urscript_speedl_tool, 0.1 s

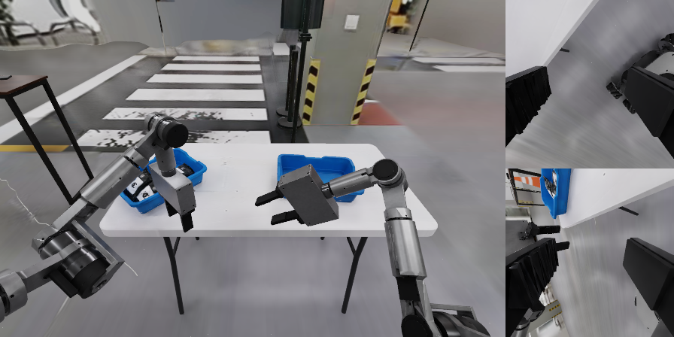R 45 468 453, -77 60 21, 58 80 -16, 63. L -207 528 478, 0 100 -2, 70 -1 -71, 72. Base. Camera 651, 0 59 81, 100 -1 0

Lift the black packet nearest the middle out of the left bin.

speedl(in_tool([0.000, 0.000, 0.000, 0.00, 0.00, 0.00]), a=5) # right
rq_move(32) # right
speedl(in_tool([0.000, 0.000, 0.000, 0.00, 0.00, 0.00]), a=5) # left
rq_move(0) # left
set_base([0.048, 0.019, 0.00])
